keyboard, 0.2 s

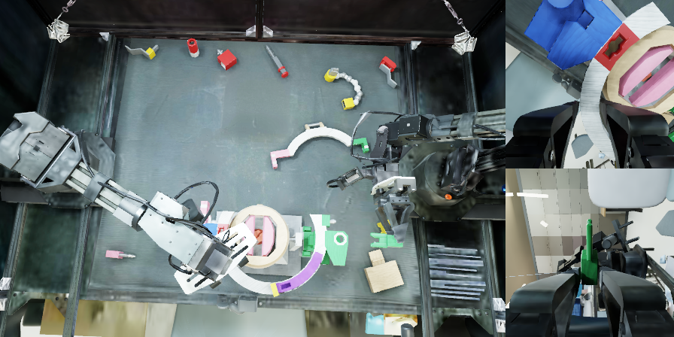R 283 781 74, -6 0 -100, 1 100 0, 15. L -48 785 20, 12 99 -2, 80 -8 60, 22. Camera 1008, 0 96 27, 100 0 0

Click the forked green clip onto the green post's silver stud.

R> x15 L> x22
